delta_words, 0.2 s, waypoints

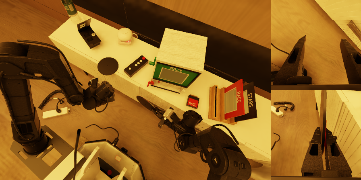R 93 628 153, -76 18 63, 63 -3 78, 4. L -140 632 223, 20 88 44, 95 -29 15, 50. Camera 919, 0 92 38, 100 0 0

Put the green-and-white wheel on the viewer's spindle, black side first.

R right 30 up 27 near 7 cw 1 close 4 L left 4 down 2 away 5 tipaway 3 cw 4 tipleft 4 close 1
